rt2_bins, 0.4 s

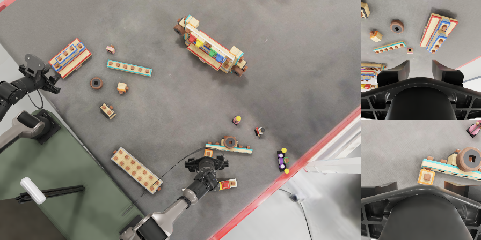R 410 -260 72, 31 26 -91, 79 -61 9, 83. L 196 355 211, 58 15 -80, -25 97 0, 45. Camera 304 -226 1498, 10 10 -99, 74 -68 0

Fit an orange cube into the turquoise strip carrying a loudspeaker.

0 128 131 130 99 133 175 4 128 128 128 128 128 128 121
